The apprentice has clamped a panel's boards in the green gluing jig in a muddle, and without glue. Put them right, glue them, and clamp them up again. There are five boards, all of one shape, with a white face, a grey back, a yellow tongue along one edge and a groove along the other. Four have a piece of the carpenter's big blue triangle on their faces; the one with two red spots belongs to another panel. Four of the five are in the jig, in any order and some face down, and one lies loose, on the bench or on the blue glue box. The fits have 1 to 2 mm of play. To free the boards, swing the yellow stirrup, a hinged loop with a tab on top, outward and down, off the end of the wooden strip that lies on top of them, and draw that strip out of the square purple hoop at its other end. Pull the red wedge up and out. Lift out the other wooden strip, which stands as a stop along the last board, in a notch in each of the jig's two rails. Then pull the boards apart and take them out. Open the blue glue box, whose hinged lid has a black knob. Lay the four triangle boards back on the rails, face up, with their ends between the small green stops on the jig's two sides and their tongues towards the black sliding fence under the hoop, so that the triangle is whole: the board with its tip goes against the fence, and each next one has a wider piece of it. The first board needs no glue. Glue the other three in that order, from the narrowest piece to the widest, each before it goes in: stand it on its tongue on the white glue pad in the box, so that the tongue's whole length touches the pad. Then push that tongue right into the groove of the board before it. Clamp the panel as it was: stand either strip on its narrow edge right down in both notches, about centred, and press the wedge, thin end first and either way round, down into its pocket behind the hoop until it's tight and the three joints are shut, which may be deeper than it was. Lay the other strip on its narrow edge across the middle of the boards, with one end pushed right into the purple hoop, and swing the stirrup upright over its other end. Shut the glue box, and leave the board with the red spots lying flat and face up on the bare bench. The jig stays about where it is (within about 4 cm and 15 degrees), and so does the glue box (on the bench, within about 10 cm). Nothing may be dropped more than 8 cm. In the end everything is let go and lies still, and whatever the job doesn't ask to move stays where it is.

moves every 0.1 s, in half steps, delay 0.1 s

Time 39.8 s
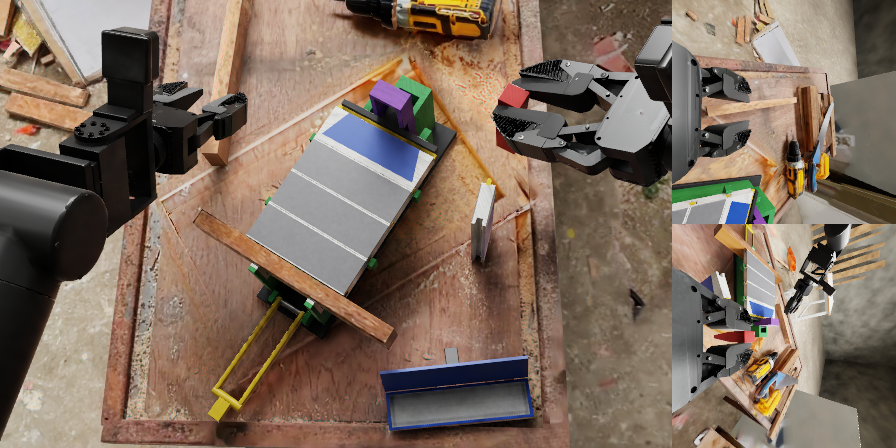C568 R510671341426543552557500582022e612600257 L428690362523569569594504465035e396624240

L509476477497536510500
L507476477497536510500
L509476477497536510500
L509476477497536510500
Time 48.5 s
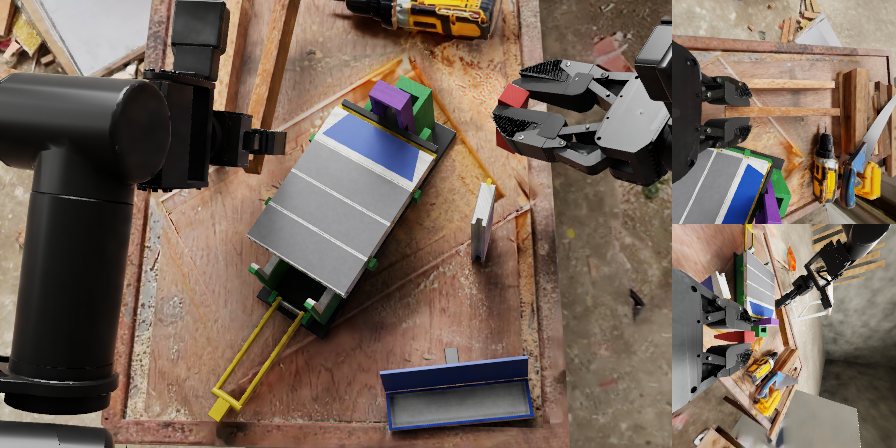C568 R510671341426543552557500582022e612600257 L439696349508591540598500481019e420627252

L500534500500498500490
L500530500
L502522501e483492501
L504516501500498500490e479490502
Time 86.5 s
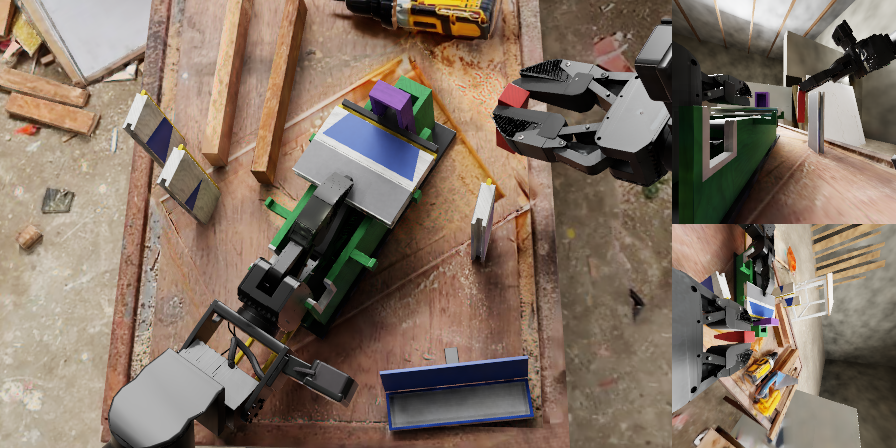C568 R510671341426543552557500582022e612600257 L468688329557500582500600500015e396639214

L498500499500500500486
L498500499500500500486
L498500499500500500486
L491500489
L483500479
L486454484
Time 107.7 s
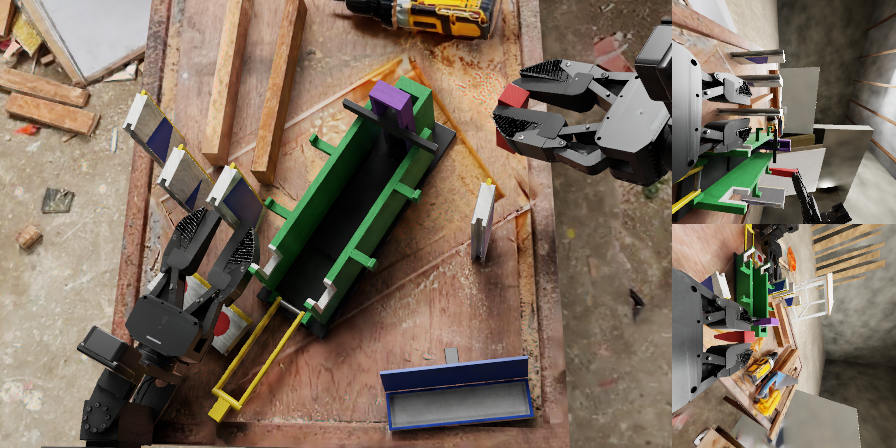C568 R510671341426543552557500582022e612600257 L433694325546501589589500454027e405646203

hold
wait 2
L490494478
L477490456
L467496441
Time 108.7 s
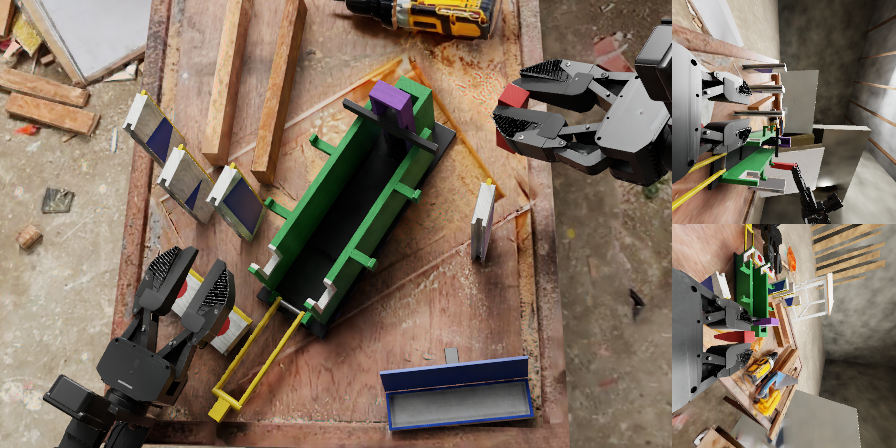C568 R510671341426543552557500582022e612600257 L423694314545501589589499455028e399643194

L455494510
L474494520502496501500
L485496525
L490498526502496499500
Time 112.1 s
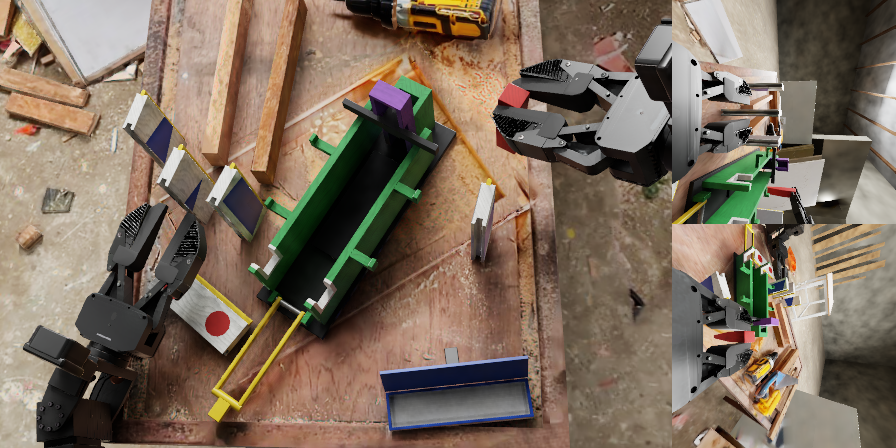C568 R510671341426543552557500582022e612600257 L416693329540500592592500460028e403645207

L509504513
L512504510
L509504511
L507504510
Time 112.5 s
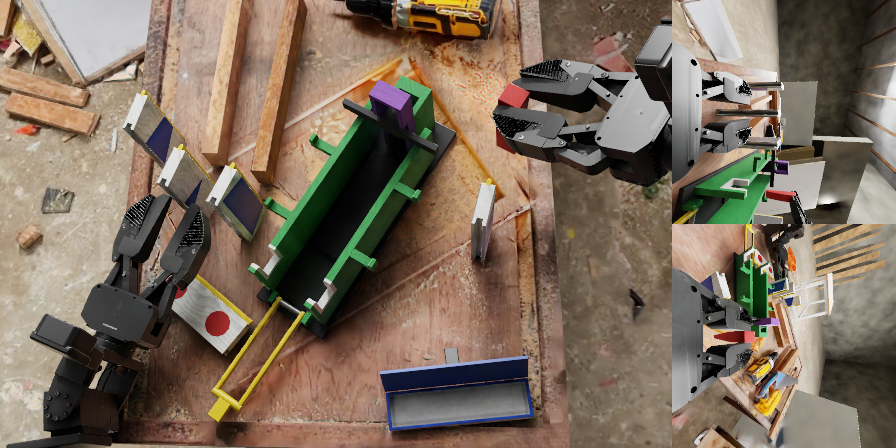C568 R510671341426543552557500582022e612600257 L417693331539500592592500461028e404645208

L507502506
L506504502
L504504499
L504504499
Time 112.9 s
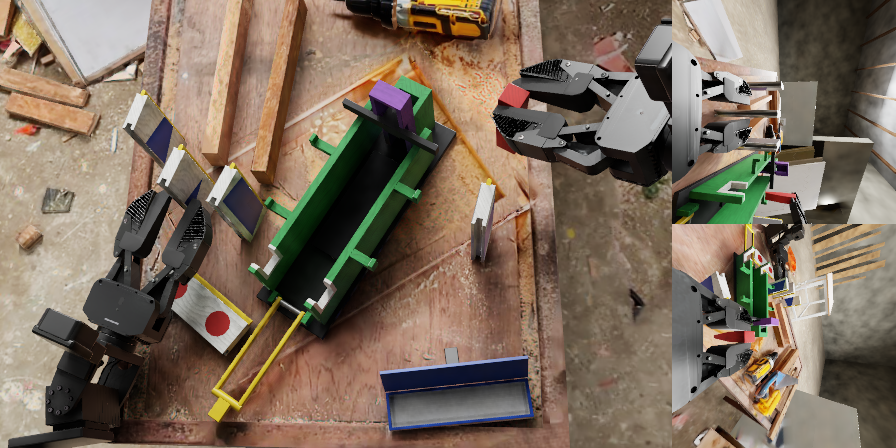C568 R510671341426543552557500582022e612600257 L418693332539500592592500461028e405645209

L504504499
L504504499
L504504499
L504504499
L502504499
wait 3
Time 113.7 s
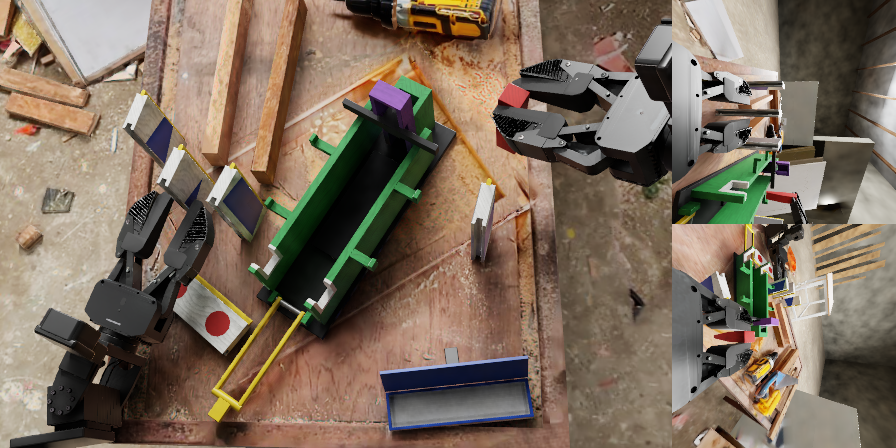C568 R510671341426543552557500582022e612600257 L418694332539500592592499461028e405645210

hold
L502500501502498501473
L502500499502498501473
L502502499500500500481
L498500499500500500486
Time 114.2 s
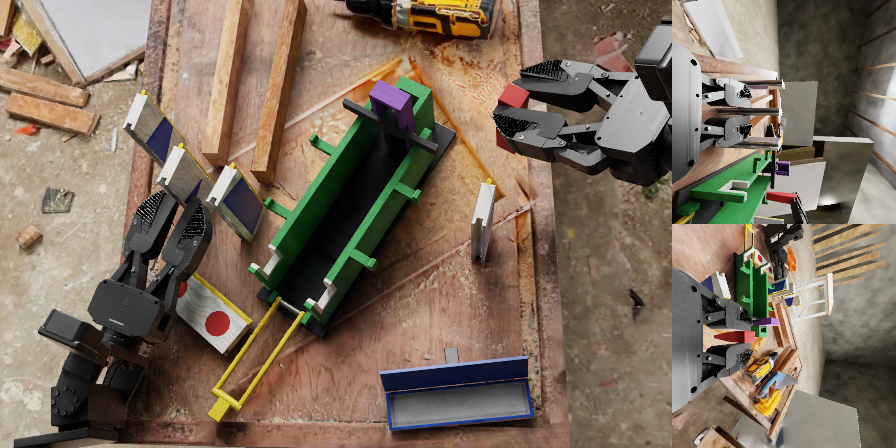C568 R510671341426543552557500582022e612600257 L418694332538500592592500462015e404645208

L498500499500500500486
L498500499500500500486
L489458480
L482414460
L482388455
L494388463499502498490
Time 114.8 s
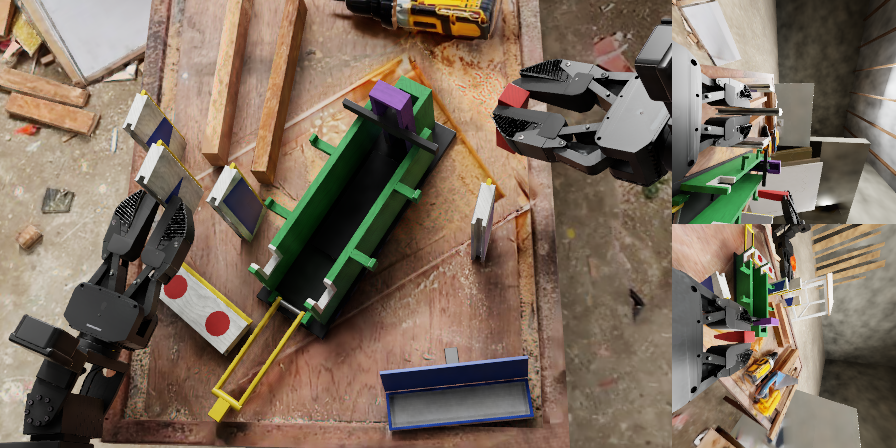C568 R510671341426543552557500582022e612600257 L415680327538500593593500462015e394639198

L497402474492504483490
L502420480486506469490
L511440484485506465490e473468470
L520450487485506465490e484478477
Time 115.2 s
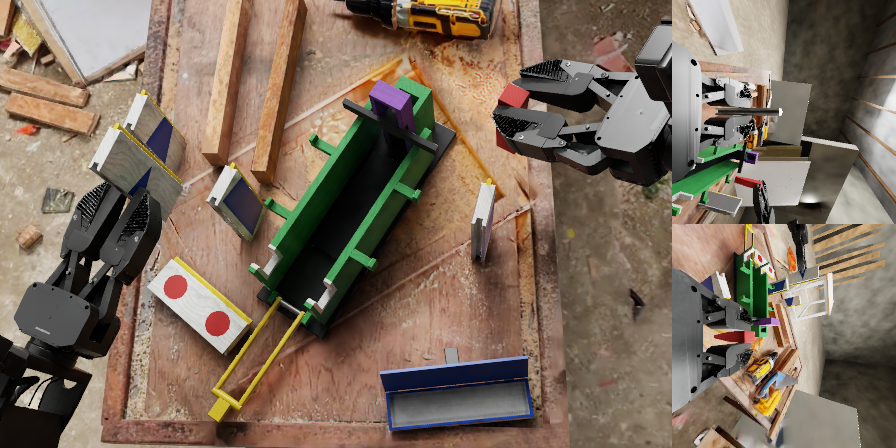C568 R510671341426543552557500582022e612600257 L416663323541500591590480460015e383630188

L529466492483506464490
L537472496483506466490
L545484496483506466490
L548492499483506464490
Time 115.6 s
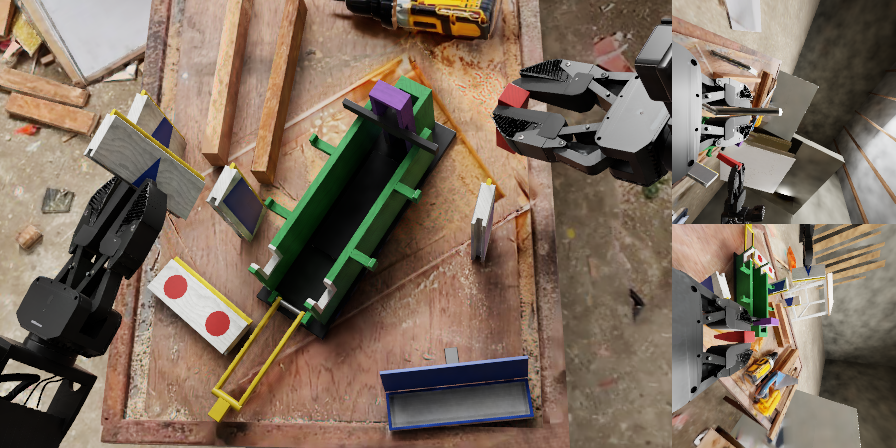C568 R510671341426543552557500582022e612600257 L423658322544500590579453461015e381628186

L549500502483506464490
L551498502483506464490
L551498502483506466490
L551498504481506465490
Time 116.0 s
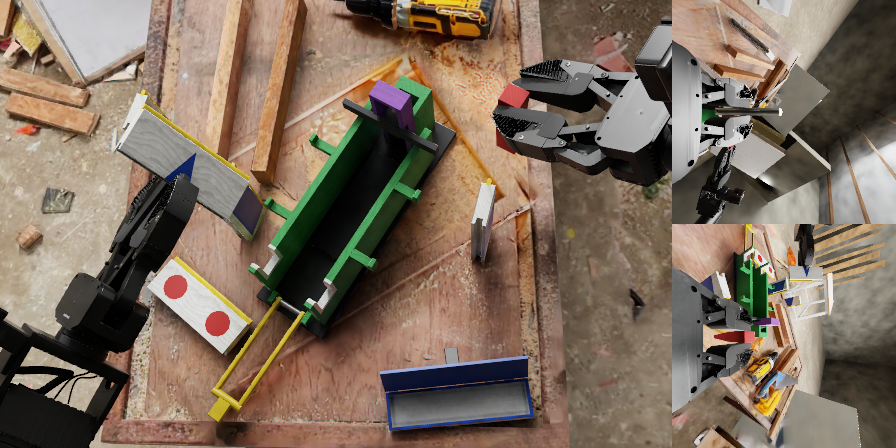C568 R510671341426543552557500582022e612600257 L432658323548500588563430466015e383631187

L553500505481506465490
L550500506481506465490e526526510
L550502506481506465490e528528510
L545502509481506465490
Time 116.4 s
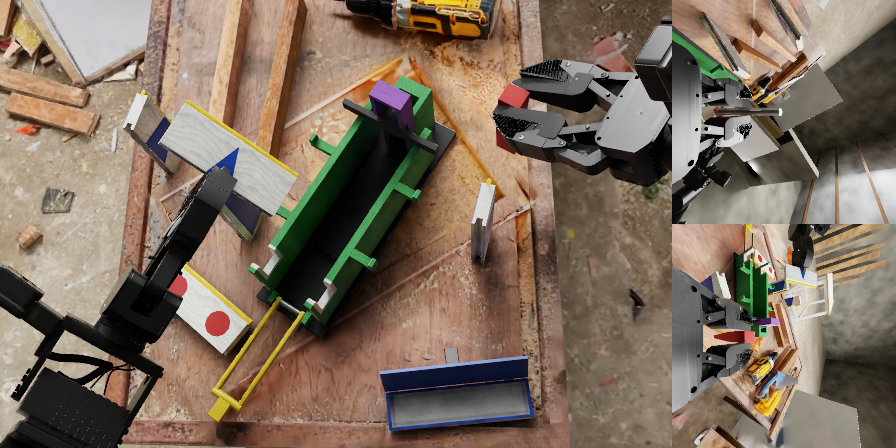C568 R510671341426543552557500582022e612600257 L443659323552500586541412476015e387635189

L545506511480506467490
L546506513480506467490
L546508513478506467490
L546510515478506467490
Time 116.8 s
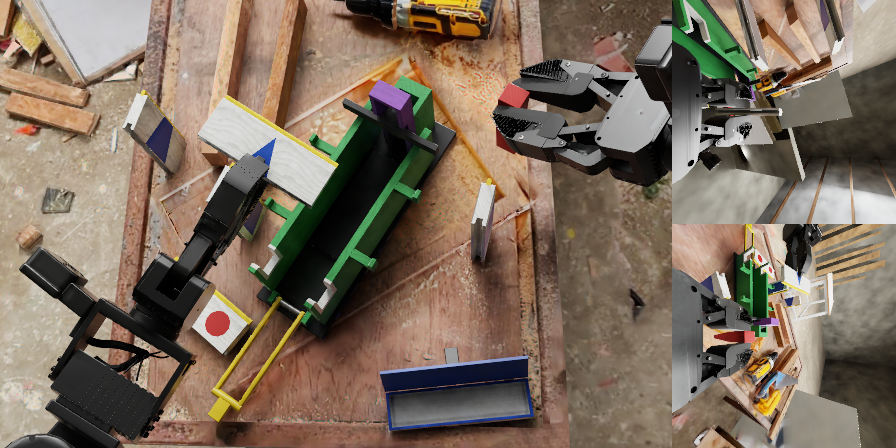C568 R510671341426543552557500582022e612600257 L452661326555501583518402489015e393639194

L555514520483504472490
L564518524486504477490
L557514518488504482490
L545526519494502492490
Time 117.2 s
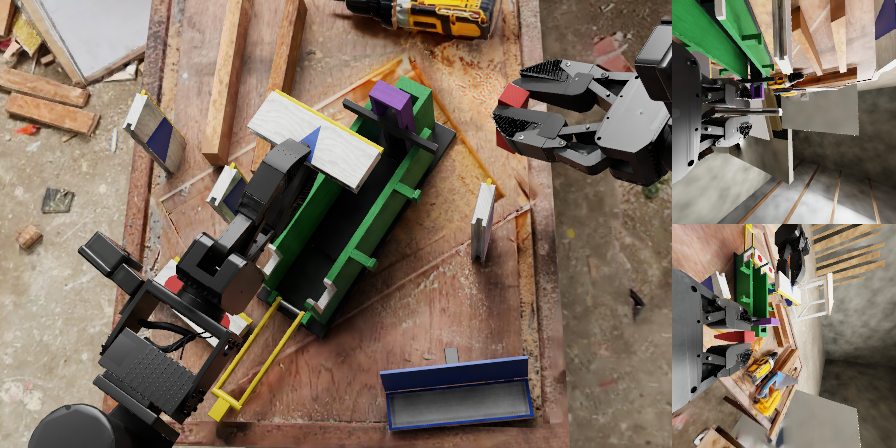C568 R510671341426543552557500582022e612600257 L463664330557500582501400499015e400644199

L543542523
L546550521e550522529
L531532515e538516519
L512530508
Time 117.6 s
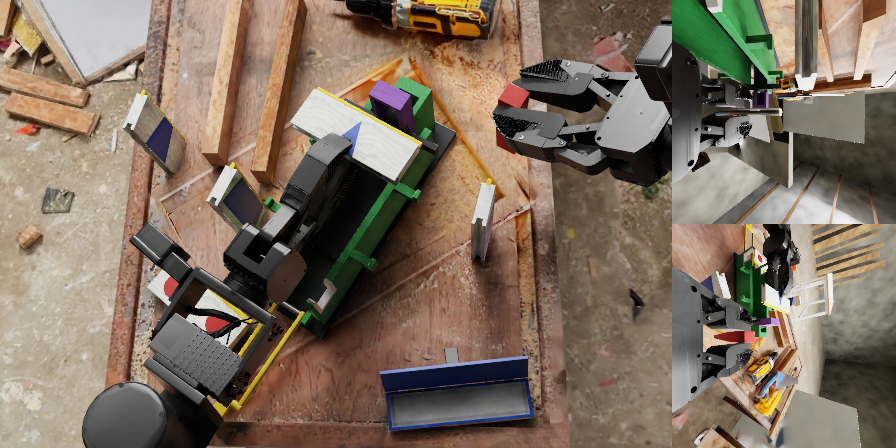C568 R510671341426543552557500582022e612600257 L471672333558500582500400500015e406647204

L500534506
L503538503
L504522501
L503516503
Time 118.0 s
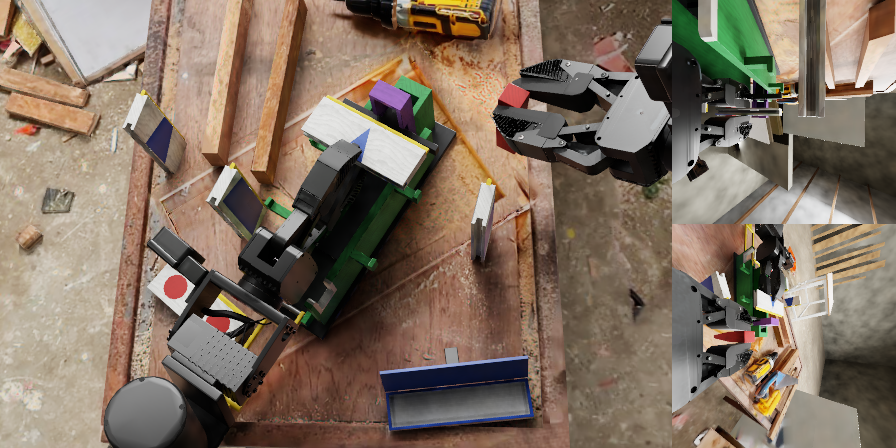C568 R510671341426543552557500582022e612600257 L471679334557500582500400500015e409648207

L503516503
L504518501
L504514501
L502512501
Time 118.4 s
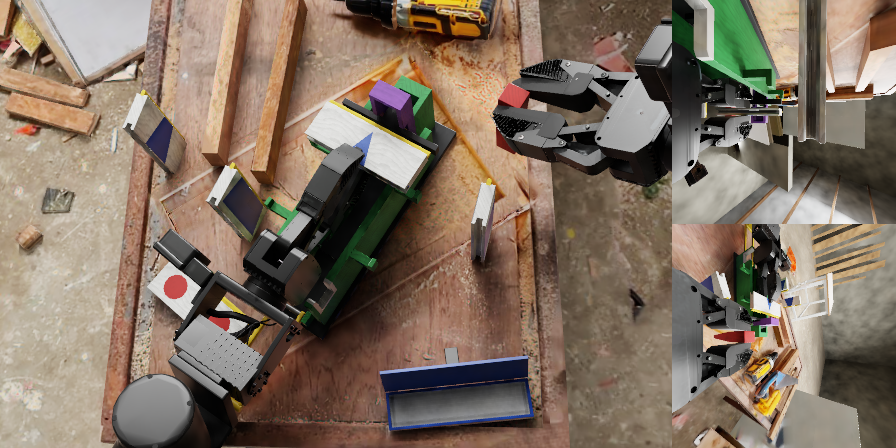C568 R510671341426543552557500582022e612600257 L472682335557500582500400500015e410648208

L502512501
L502512501
L504512501
L502506501
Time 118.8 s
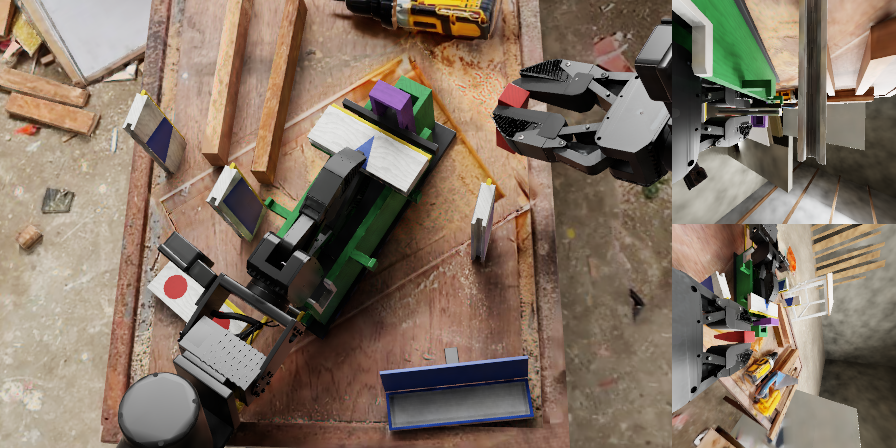C568 R510671341426543552557500582022e612600257 L472685335557500582500400500015e411648209

hold
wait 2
L502500499
L501502498498498499490
L498506499
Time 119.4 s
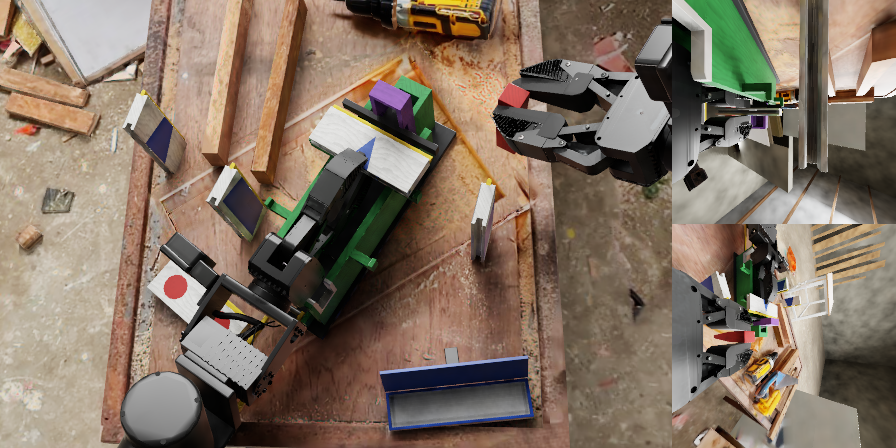C568 R510671341426543552557500582022e612600257 L472685335557501582500400501015e412648210

L496508501
L500506500
L505504495
L505504497
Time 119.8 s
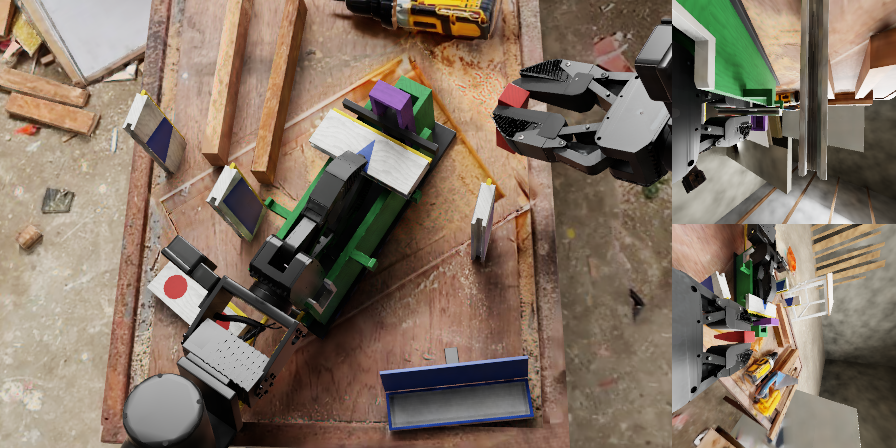C568 R510671341426543552557500582022e612600257 L472686335557501582500400501015e412648210

L500506500
L498510501
L500510500
L505506504
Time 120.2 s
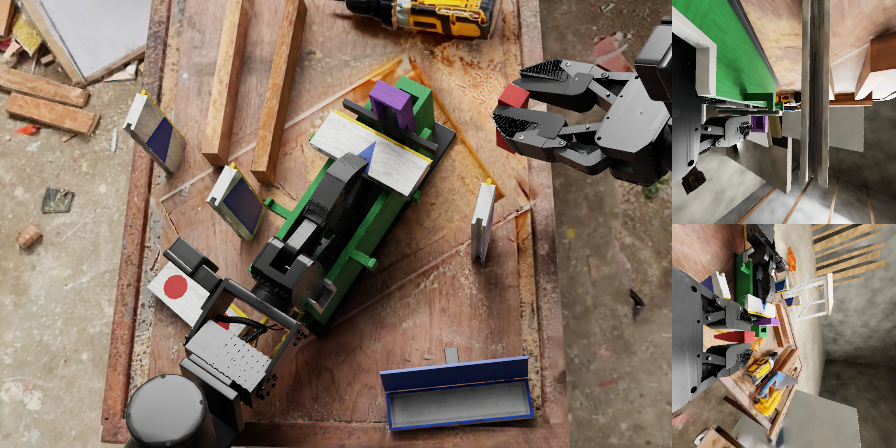C568 R510671341426543552557500582022e612600257 L472688335557501582500400501015e413648210

L508504509
L506502508
L506502508
L508502509
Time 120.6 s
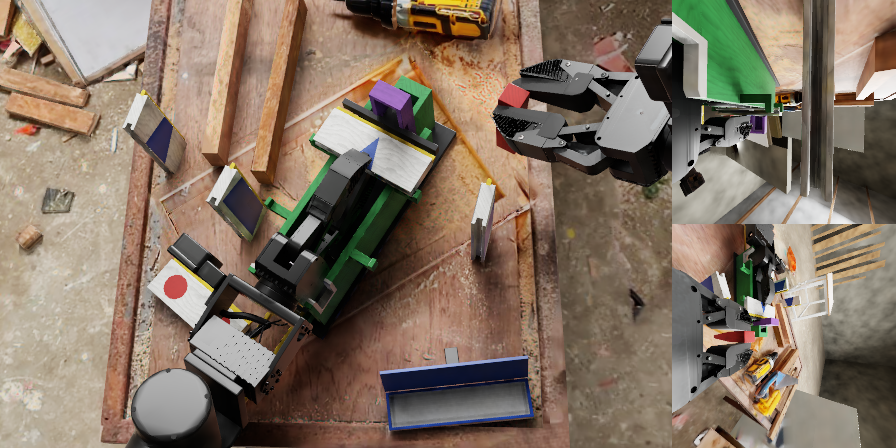C568 R510671341426543552557500582022e612600257 L473688336557501582500400501015e414648212

L509502507
L503502503
Le492496506
Le492496506
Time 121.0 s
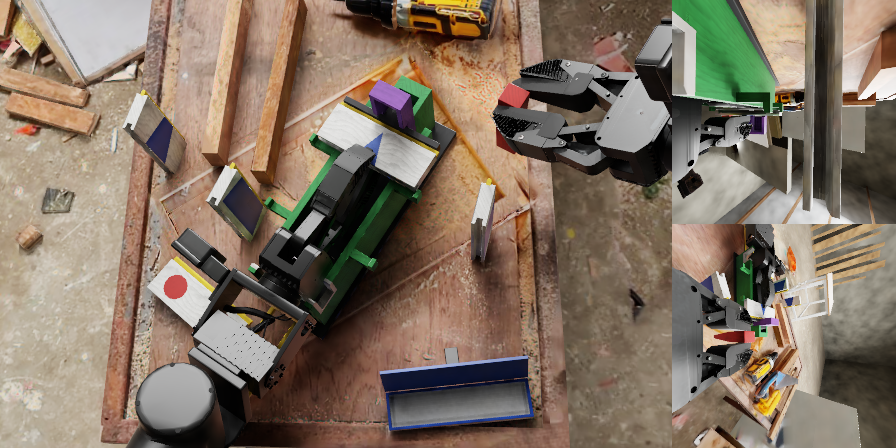C568 R510671341426543552557500582022e612600257 L474688337557501582500400501015e414648213

hold
hold
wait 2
L500502500500500500514
L500502500500500500514
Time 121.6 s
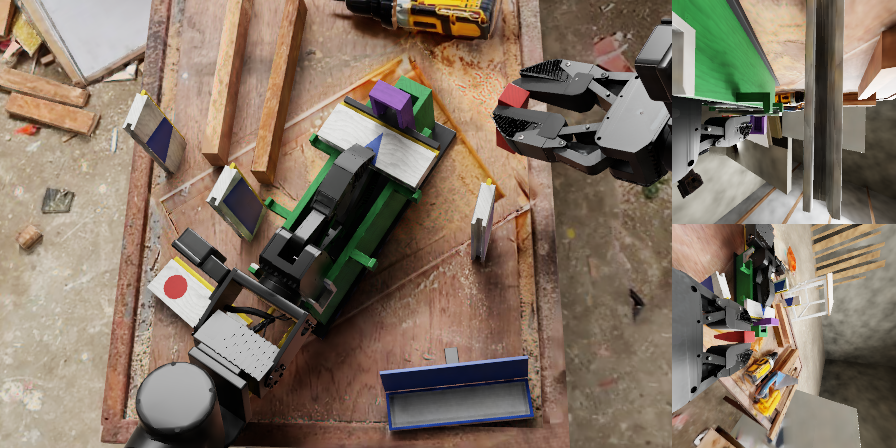C568 R510671341426543552557500582022e612600257 L474688337557501582500400501016e413648213

L500502500500500500513
L500500500500500500506
hold
hold
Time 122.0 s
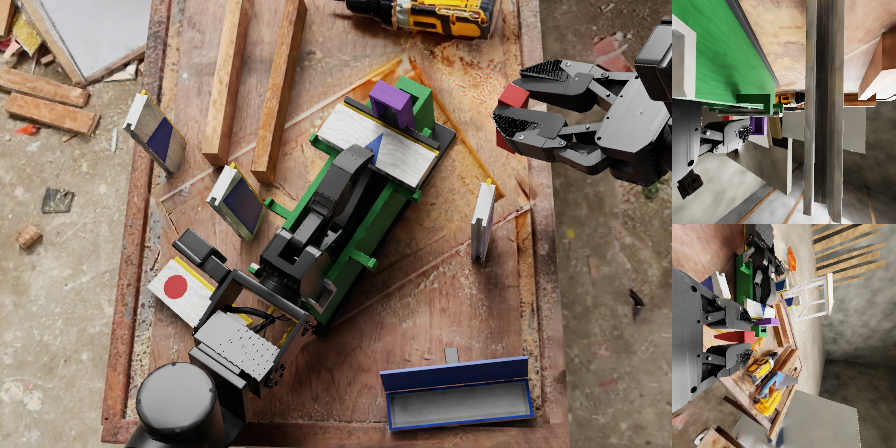C568 R510671341426543552557500582022e612600257 L474688337557501582500400501028e413648213

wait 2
L487496482
L475494464
L465502455
L468502453
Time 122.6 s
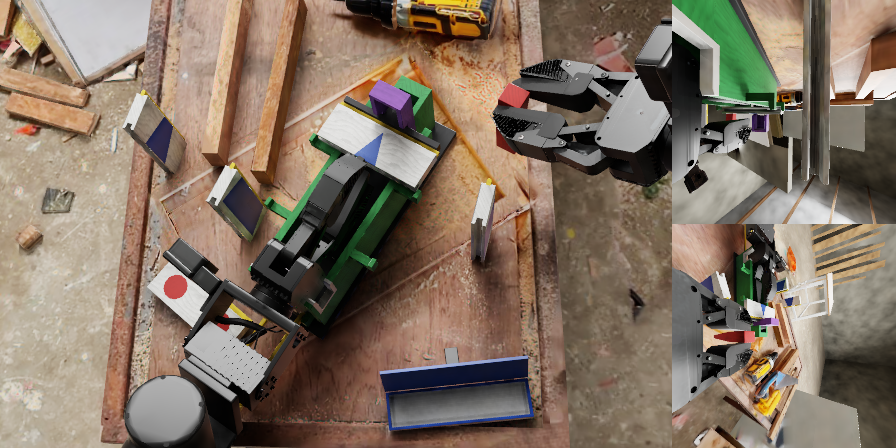C568 R510671341426543552557500582022e612600257 L470687332557501582500400501028e409647208

L473454463
L480408474
L468396472506500508500
L454420464507500519500e453474439
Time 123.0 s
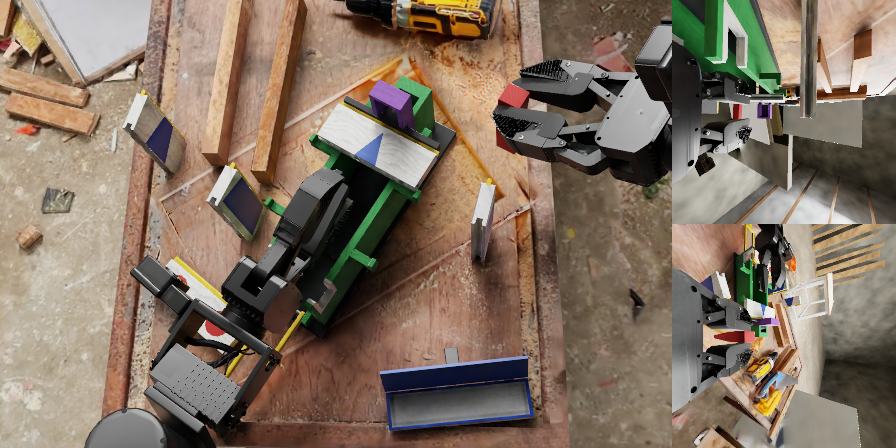C568 R510671341426543552557500582022e612600257 L466673325558501582502400500028e401644197

L441462460508502529500e453470445
L437486457509502534500
L458504473504500522500
L460502474506502523500
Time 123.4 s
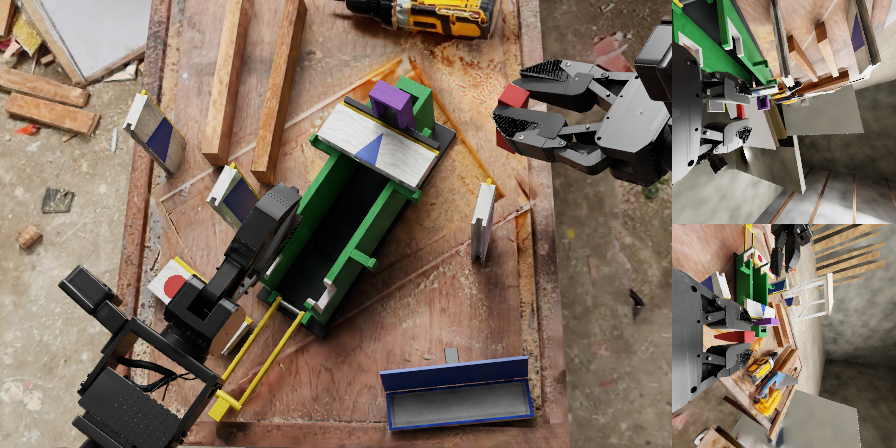C568 R510671341426543552557500582022e612600257 L455669319557509582522403495028e392638189

L448502464508504531500
L455500477506502523500
L460500474506502523500
L448502464508502531500
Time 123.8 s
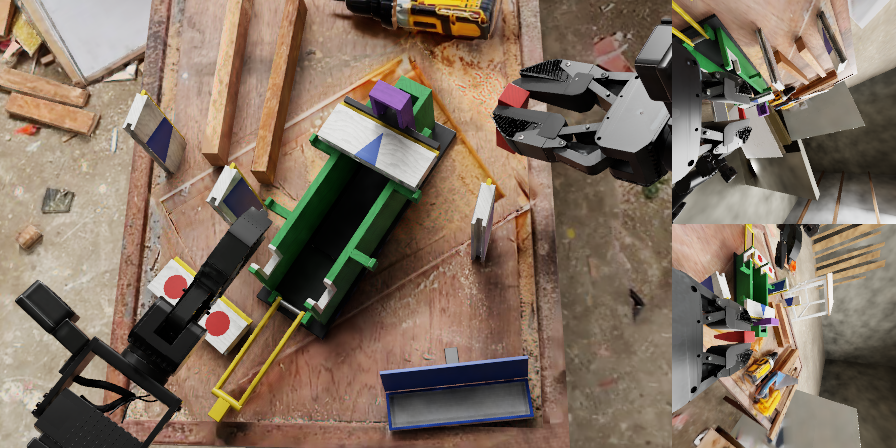C568 R510671341426543552557500582022e612600257 L448669314557514581537407491028e386633185

L457500475506500523500
L462502481506502523500
L450506477508504531500
L435510488510504538500
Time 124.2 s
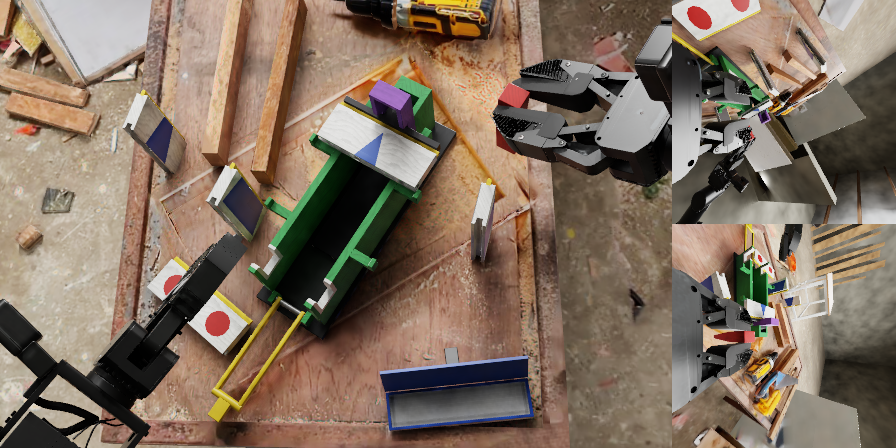C568 R510671341426543552557500582022e612600257 L437670308554522581556419485028e380625180

L439512495510504538500
L441516508510502538500
L441522518510502538500e496496505
L444524534510504538500e504510516
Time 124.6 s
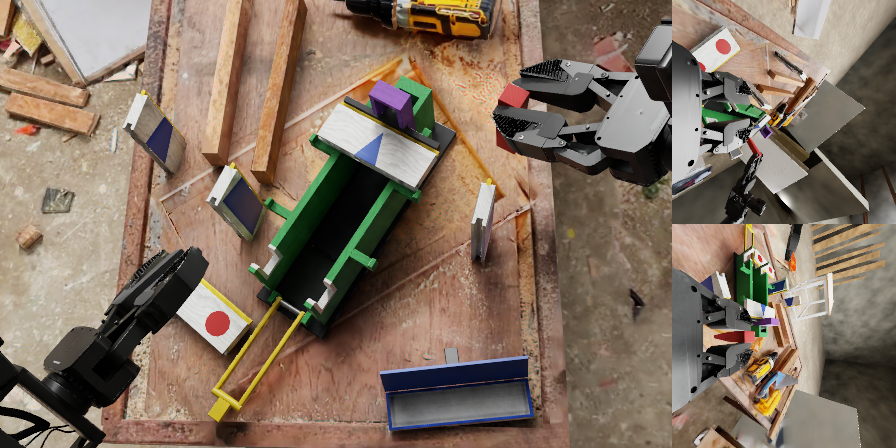C568 R510671341426543552557500582022e612600257 L425674309549531581576439478028e376620181

L446524545510502538500
L448524550510502536500
L451528548510504536500
L470518533506502523500
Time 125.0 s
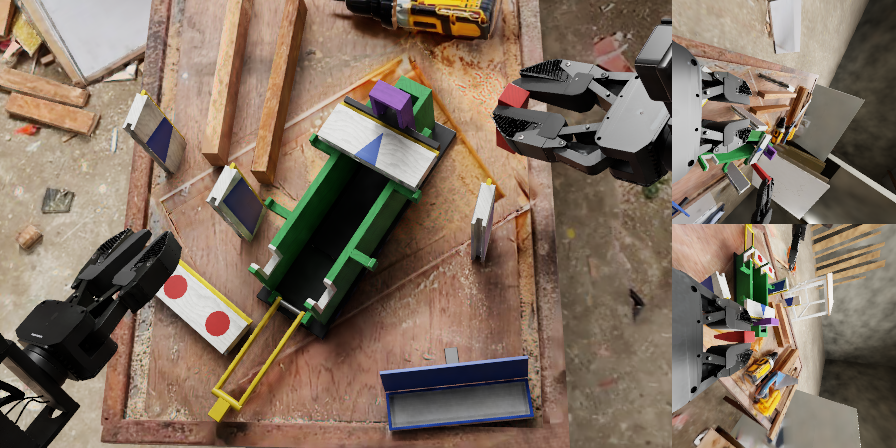C568 R510671341426543552557500582022e612600257 L415679318542537583589463472028e377622186

L470516533507502521500
L461526541508502529500
L470518531506502523500
L475516537505502520500
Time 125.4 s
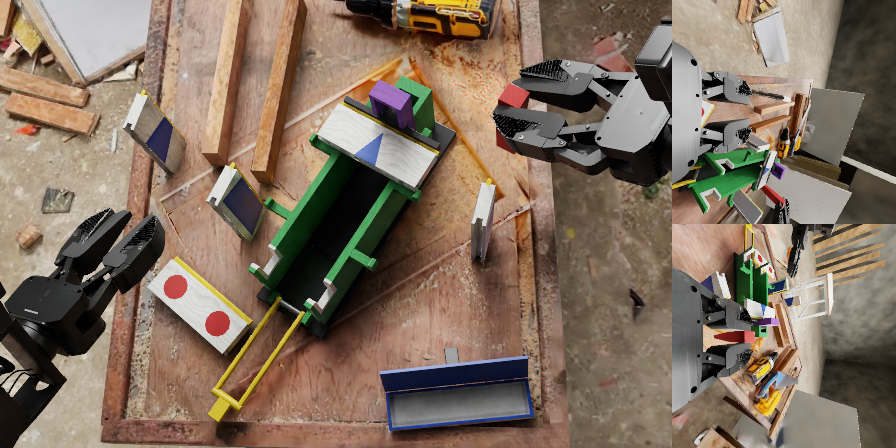C568 R510671341426543552557500582022e612600257 L408683324536540584593479469028e378625191

L468524545507502525500
L473522542506502523500
L491518539504502514500
L500516537502500507500
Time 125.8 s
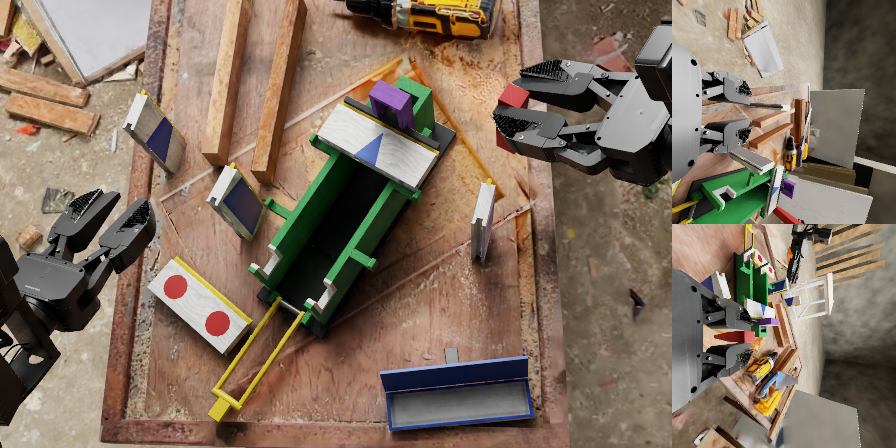C568 R510671341426543552557500582022e612600257 L403688332531542585594495468028e380628198

L503514534501500504500
L501512527
L500510521501500502500
L502510515
